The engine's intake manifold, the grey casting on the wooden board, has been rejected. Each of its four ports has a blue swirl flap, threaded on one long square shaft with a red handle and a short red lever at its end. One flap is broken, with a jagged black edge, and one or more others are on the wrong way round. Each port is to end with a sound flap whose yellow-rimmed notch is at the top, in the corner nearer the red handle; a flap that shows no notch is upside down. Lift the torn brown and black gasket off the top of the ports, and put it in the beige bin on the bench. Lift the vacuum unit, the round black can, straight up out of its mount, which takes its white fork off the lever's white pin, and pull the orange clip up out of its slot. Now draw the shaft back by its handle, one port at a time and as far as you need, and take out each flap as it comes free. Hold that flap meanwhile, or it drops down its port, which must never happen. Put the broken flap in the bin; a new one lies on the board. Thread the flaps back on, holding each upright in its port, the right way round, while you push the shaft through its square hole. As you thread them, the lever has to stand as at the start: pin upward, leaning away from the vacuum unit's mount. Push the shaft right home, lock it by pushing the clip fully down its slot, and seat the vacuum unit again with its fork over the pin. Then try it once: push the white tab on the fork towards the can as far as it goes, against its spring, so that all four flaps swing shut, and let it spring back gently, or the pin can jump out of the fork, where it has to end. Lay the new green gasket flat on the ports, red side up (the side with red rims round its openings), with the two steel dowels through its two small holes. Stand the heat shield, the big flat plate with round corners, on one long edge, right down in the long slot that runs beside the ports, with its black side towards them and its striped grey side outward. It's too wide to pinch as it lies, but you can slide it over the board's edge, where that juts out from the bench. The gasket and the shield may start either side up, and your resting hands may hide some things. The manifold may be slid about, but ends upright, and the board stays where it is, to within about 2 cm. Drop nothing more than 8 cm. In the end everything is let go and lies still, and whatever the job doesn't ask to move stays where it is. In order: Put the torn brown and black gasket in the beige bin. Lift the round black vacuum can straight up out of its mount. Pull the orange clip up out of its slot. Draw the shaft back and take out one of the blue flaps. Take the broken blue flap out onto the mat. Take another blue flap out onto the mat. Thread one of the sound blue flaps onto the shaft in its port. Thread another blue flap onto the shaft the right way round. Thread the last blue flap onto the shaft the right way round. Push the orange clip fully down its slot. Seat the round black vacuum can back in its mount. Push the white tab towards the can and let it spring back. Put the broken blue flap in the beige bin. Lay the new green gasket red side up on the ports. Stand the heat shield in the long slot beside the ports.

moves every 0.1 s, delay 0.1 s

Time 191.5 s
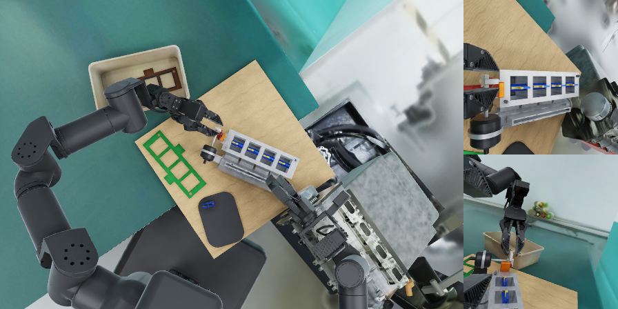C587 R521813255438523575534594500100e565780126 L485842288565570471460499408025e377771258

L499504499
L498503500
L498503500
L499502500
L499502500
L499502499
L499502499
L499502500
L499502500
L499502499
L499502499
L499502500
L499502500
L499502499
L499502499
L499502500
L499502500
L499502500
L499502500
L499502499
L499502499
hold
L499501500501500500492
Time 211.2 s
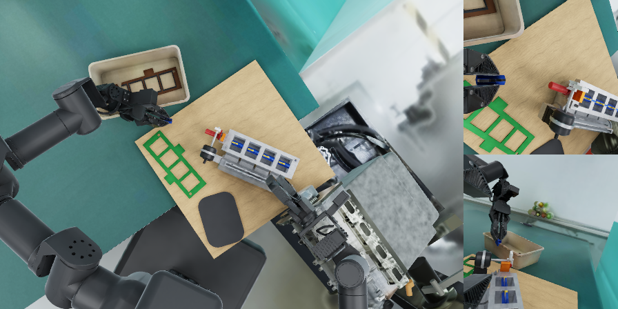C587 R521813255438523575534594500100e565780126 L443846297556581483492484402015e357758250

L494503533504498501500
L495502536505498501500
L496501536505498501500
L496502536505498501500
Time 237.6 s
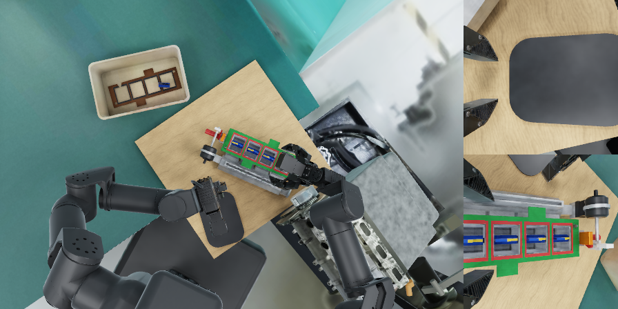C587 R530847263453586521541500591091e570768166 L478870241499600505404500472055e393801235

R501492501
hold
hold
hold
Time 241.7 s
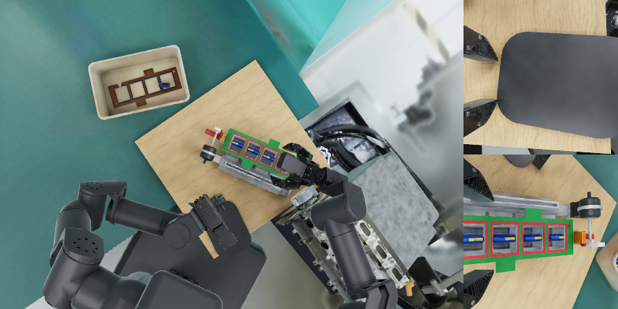C587 R530844263453586521541500591091e571766166 L477875228497600505416501446055e397805229

L500501491499496500500e505500501
L502500493500497500500
L503500493500496500500
L501501491500495500500
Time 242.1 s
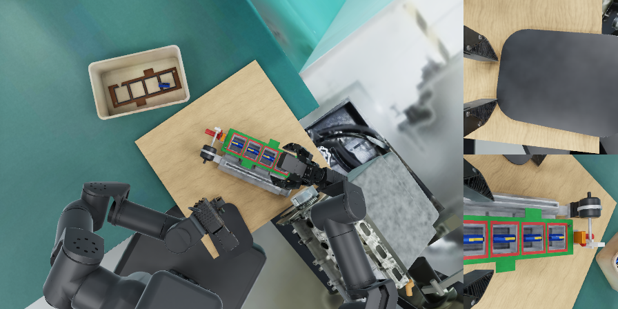C587 R530844263453586521541500591091e571766166 L477875226497600505419500441055e399805229

L501501490499496500500
L500502492e504500501
L501501496e503499503
hold
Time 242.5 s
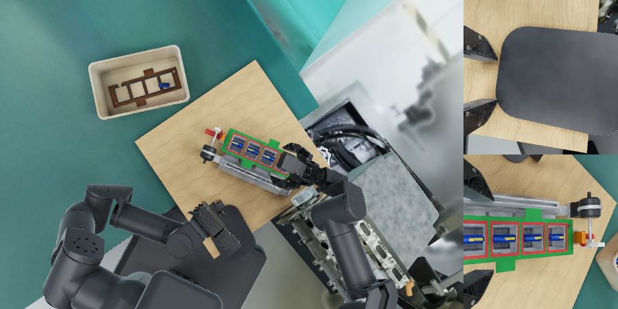C587 R530844263453586521541500591091e571766166 L477875223497600503422500437055e400806227

hold
hold
R498495488506504502492 L497491506496500496500
R495490476511508504492 L492483511492500493500
R494492464512509506484 L486479517492495490500
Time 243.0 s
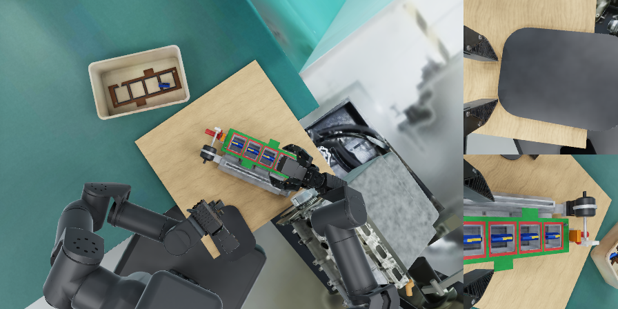C587 R530841262452583529545494589088e573766160 L476873224500600499422499438055e397804229

R492492464512509506484 L484480517493491489500
R492492464512509506484 L482482516492489489500
R491491464512509506484 L482482517492488489500e455480498
R492492463512509506484 L481483518493487489500
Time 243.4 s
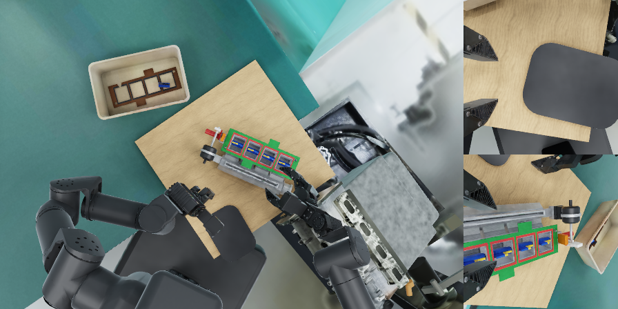C587 R527836250452571551557481580069e576762136 L470866231516598488430503428055e380798231

R492493463512509506484 L480483518494488489500
R491494462511509506484 L479483517493488489500
R490496461511509506484 L479483518493487489500
R490496461511509505484 L479484519493487489500
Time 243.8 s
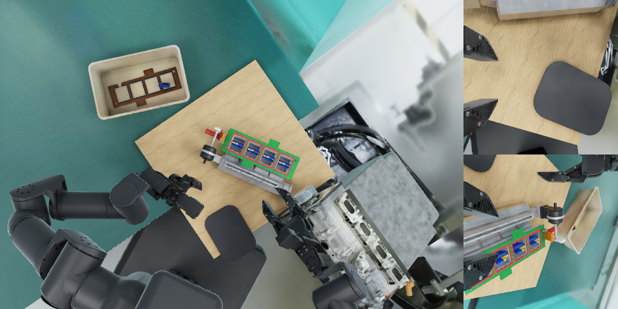C587 R525831237455555571570471566049e576754119 L464859237535592482445505417055e363788227

R490497461510509505488 L479484519493488489500
R489498461510509505493 L478484520493488490500
R490499462509510504500 L477486520493487490500
R489503461508511502500 L477487520493487490500
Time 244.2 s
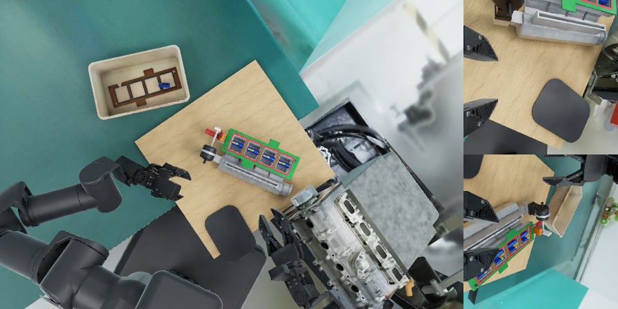C587 R522827224464538585580465549036e574748112 L457851244553582480460503408055e351779218

R487504462508511500500 L477487519493486490500
R485506463507510499500 L485493512496491494500
R484507464506510498500 L492499504499497499500
R485509464506510497500
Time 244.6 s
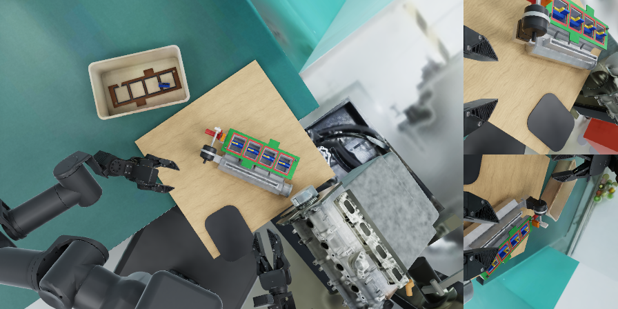C587 R519827210480526594585457530036e572751109 L451847250565574483473500404055e346776208

R484509464506510497500
R485512466505510495500
R484514467505509494500e482527487
R483518469504507491500e479528486
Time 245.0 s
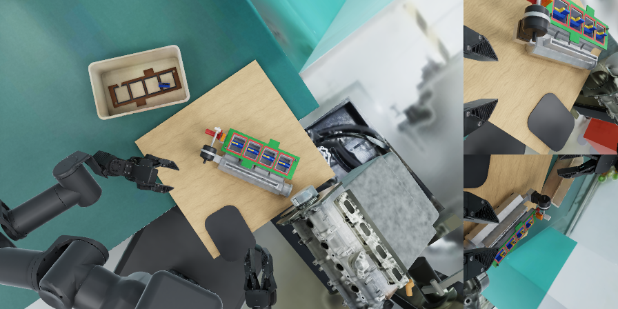C587 R514829197496516599584448512036e568759106 L451847250565574483473500404055e346776208

R485522470503507488500
R485523474502506487500
R484525475502505486500
R484525476502504485500
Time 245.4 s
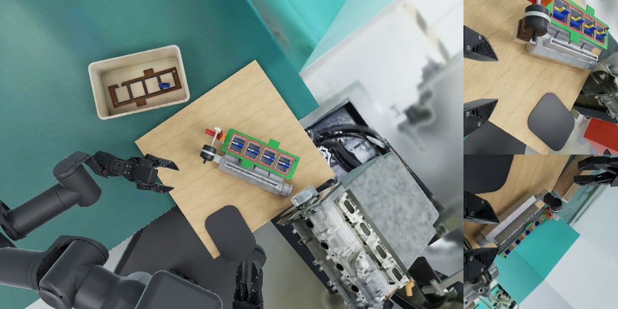C587 R509837187508510599573432501036e559771102 L450847250564574482473500404055e346776208

R483526477501503485500
R484527481501501484500
R485529483501500483500e467521489
R486530486501498482500e467519490
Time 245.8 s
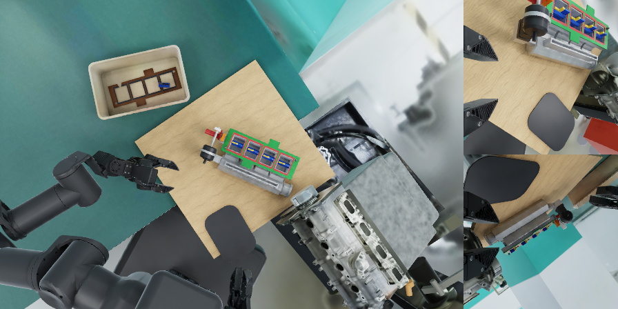C587 R503848179513504599555417497036e549781100 L450847250564574482473500404055e346776208

R488531487499498482500
R489530491500497482500
R489529492500495483500
R493517496500497490500
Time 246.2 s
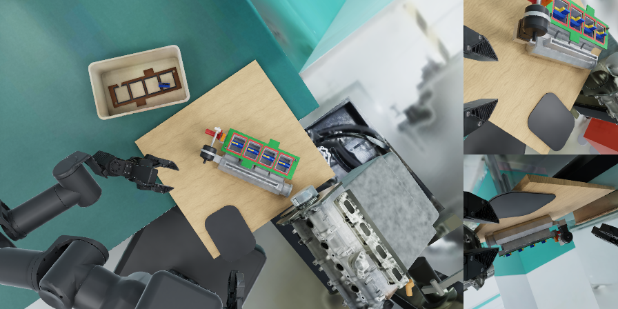C587 R499860175509501600532405498036e537788099 L450847250564574482473500404055e346776208

R494515496500497491500e482507497
R492517496501497489500e478508497
R494519494499498489500
R495510497500499494500
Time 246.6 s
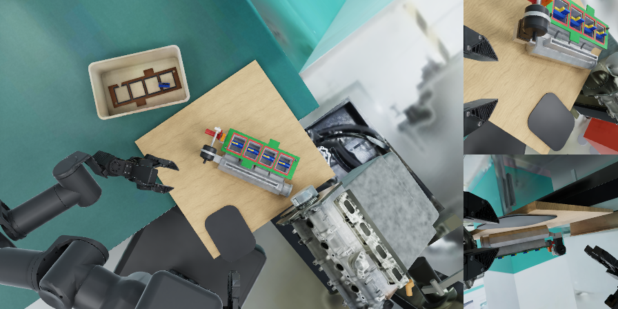C587 R496867173505500600516401499036e531792099 L450847250564574482473500404055e346776208

R496508498500498495500
R496509498500498495500
R496509498500498495500e487504499
R495507498500498496500e486503497
